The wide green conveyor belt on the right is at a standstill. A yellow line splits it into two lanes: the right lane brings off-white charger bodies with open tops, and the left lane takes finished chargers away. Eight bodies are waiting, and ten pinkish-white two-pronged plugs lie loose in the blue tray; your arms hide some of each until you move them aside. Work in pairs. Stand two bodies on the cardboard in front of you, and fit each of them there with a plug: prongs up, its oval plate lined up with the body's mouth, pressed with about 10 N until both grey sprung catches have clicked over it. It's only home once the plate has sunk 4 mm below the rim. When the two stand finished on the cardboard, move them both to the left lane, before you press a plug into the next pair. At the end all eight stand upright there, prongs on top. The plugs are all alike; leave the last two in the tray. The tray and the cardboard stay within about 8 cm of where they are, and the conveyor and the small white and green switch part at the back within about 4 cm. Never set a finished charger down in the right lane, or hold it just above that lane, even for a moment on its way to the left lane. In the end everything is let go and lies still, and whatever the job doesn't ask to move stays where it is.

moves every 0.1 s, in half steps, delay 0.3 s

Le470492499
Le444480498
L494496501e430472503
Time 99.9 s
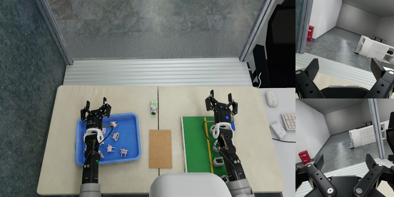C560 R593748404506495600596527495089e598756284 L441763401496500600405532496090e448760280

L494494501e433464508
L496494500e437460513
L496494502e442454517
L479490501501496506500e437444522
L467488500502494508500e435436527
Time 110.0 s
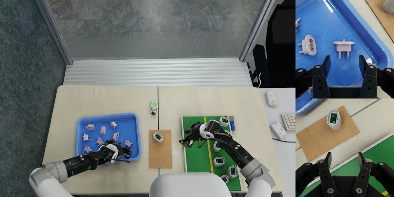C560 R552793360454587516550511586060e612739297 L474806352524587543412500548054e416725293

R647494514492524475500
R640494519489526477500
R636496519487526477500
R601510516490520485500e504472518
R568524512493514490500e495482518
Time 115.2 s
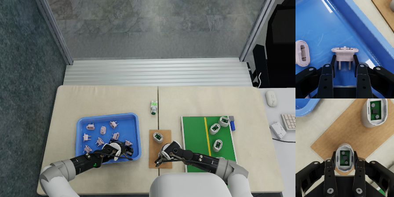C560 R524809340485598514571500571043e590745302 L476814356525587543413501549031e422730296

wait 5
R508470498501502502500 L497472499500496496490
R514442498 L496442500502494490490
R557426512512512512500 L480432501500478467490
R593422522520520519500 L471438494495466444490
R628452527527528520500 L459470484485464436490
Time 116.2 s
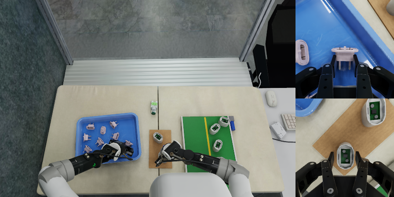C560 R524807340485598514571500571049e590745302 L477812356526587543412503548031e422730296

R636474530530530521500 L461490483478466435490
R645490525529532519500 L469500486467466441490
R645488525531530518500 L480500485461468441490
R644490522530530517500 L494498487454468447490
R644490522532530516500 L502502486448466452490
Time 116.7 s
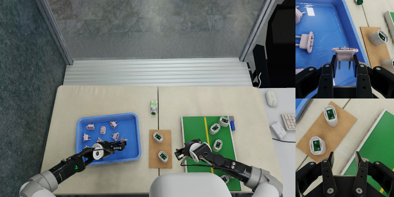C560 R550791347473587541584500555049e618740290 L472799354556570545418554519031e410728283

R641490521533530513500 L518500487447464459490
R644492522532532511500 L526500485444462463490
R639492522533530508500 L540496487443460465490
R637492521532528507500 L546498489442458468490
R607494515524524504500 L554496492446458466490
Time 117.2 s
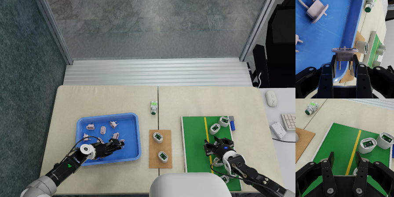C560 R585785356476564573595501531049e637734267 L473798350572558538454581464031e410732279

R583496511519518502500 L556496495449456464490
R542498504510508502500 L560496500451456459490
R514504498 L563498503455454457490
L567500510459454453490
L570498513462454449490
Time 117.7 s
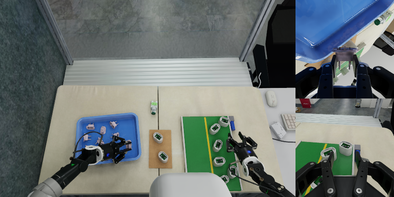C560 R611781362489543590599501512049e641731257 L485796349574553541504557418031e414738277

L570500517466454448490
L575498517470456443490
L575504517472460442490
L573506518474462442490
L558516514481472456490
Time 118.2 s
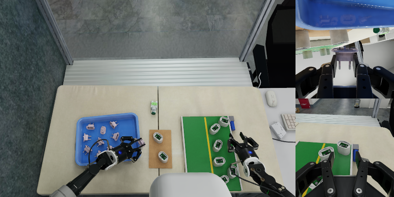C560 R612782361490543590599501511049e641731257 L499794354574538556553518417031e423749274

L545524510487482469490
L523514507494490483490
L513504500499498494490
hold
hold
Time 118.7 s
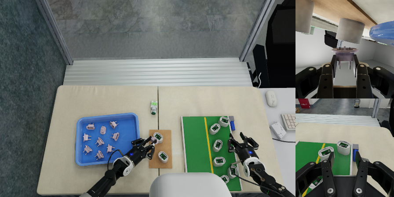C560 R612782361490543590599501511049e641731257 L514796359567520572574475438031e441762270

hold
hold
hold
hold
hold
L512498516
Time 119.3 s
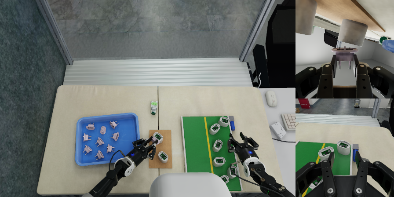C560 R612782361490543590599501511049e641731257 L514797359567519572574474438031e442763270

L525498533500498500490
L529498533
L524502526
L511506514
L504508505
L494510505
L487506511
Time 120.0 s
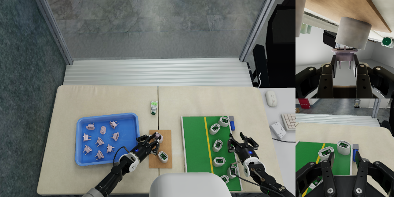C560 R612782361490543590599501511049e641731257 L519797365566519573574474439031e448763275

L491502509508500512490
L497504504517498521490
L503506496519500522490
L504508494516500519490
L504508494511500514490
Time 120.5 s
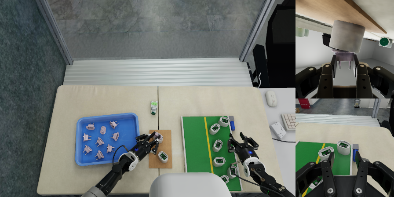C560 R612782361490543590599501511049e641731257 L518799366566519573575478438031e449762276

L502512495508500512490
L502512495503500507490
L500512496
L500512496
L498510496
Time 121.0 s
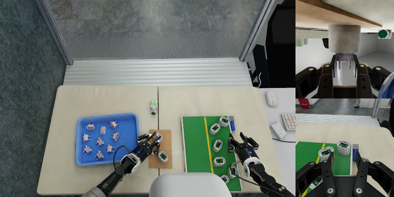C560 R612782361490543590599501511049e641731257 L518800366562518576577499437031e449762276

L499506498
L499504498
L499504498
L499504498
L499504498
L499504498
L499504498
L499504498
L499504498
L499504498
L499504498
L502500499500500500519
L502498499500500500519
L500496500500500500515
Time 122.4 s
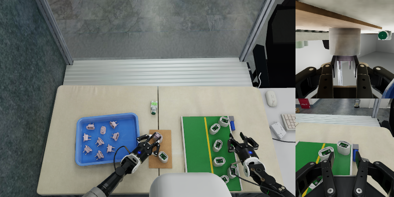C560 R612782361490543590599501511049e641731257 L518801366562519576577500437031e450762276

L500496500
L487482491
L473468480500500500500
L430460474490500507500
L396462473483502515500
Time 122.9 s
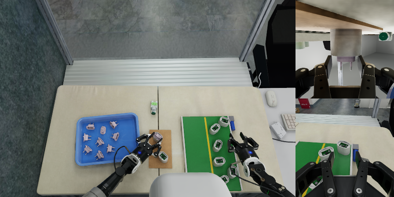C560 R612782361490543590599501511049e641731257 L519802365562520575577500436049e450763276

L371478485477506522500
L368494493473508526500
L366494503475506527500
L368494504476506529500
L367494504475508530500
